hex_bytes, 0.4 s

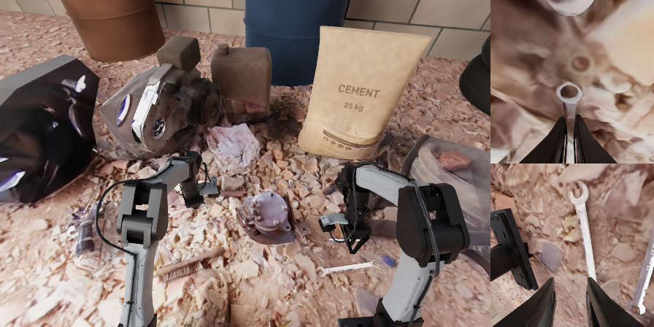R 308 743 284, -2 84 -54, 8 54 83, 32. L -211 831 486, 0 100 0, 36 0 -93, 10. Camera 850, -2 77 64, 100 2 0

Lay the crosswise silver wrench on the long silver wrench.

8FE64E63853CB39A3993188A8C74D68719AC6D7FFF
